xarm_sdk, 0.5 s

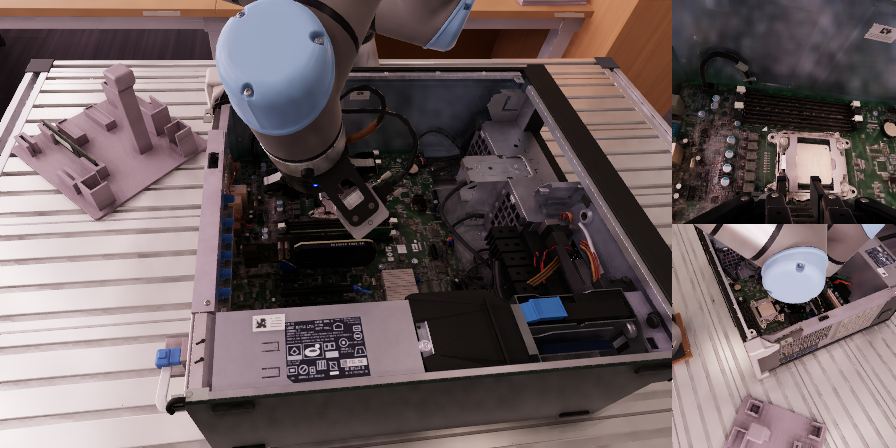R 351 -63 43, -38 20 -90, 2 98 21, 24. Camera 738 -127 483, -60 13 -79, 12 99 7
arm.set_servo_cartesian([350.9, -62.6, 43.3, 166.9, -22.1, -176.0])
arm.set_gripper_position(234)

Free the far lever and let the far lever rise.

arm.set_servo_cartesian([351.0, -54.0, 67.5, 167.1, -22.0, -176.0])
arm.set_gripper_position(228)
